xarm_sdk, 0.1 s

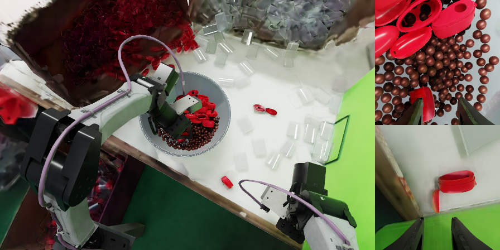R 228 -274 59, -2 -32 -95, 95 -30 8, 25. L 368 88 51, -2 -54 -84, -43 -76 49, 32. Camera 153 1 752, 32 12 -94, 33 -94 -1
right.set_servo_cartesian([227.9, -274.2, 58.9, 175.1, 17.9, 71.1])
right.set_gripper_position(238)
left.set_servo_cartesian([368.5, 88.3, 51.0, 149.7, -12.4, -22.5])
left.set_gripper_position(300)

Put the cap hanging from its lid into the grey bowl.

right.set_servo_cartesian([227.0, -273.0, 57.9, 175.7, 17.9, 71.3])
right.set_gripper_position(250)
left.set_servo_cartesian([368.0, 88.5, 51.5, 149.5, -12.1, -22.3])
left.set_gripper_position(302)
